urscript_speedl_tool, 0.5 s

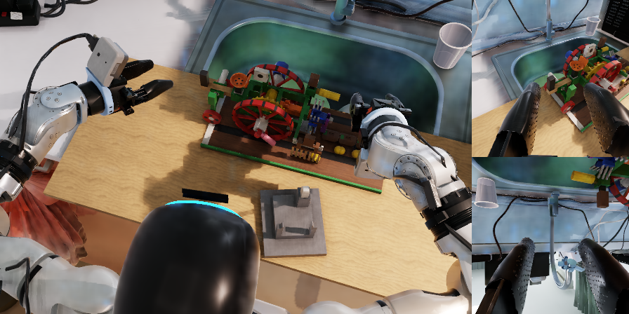R 211 661 455, 8 53 84, -100 -1 10, 43. L -128 666 508, 76 28 59, 62 -5 -78, 42. Camera 860, 0 88 47, 100 0 0

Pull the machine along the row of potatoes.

halt
